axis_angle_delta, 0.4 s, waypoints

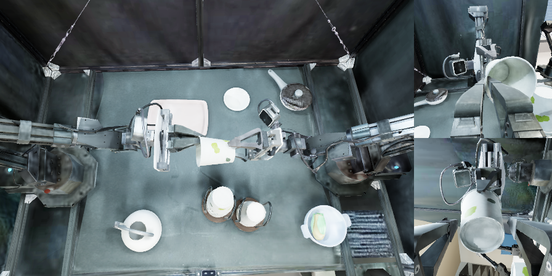R 2 -55 272, 2 99 16, -1 16 -99, 61. L 22 9 286, -6 -99 14, -100 5 -2, 1. Camera -175 9 838, 34 -2 -94, -4 -100 1

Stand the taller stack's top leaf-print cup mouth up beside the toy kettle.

right position: -0.6 -3.4 -0.7; rotation: -0.99 0.06 0.15 5.8; gripper: 6.1
left position: -0.5 1.2 2.7; rotation: -0.92 0.30 -0.24 0.7; gripper: 0.0
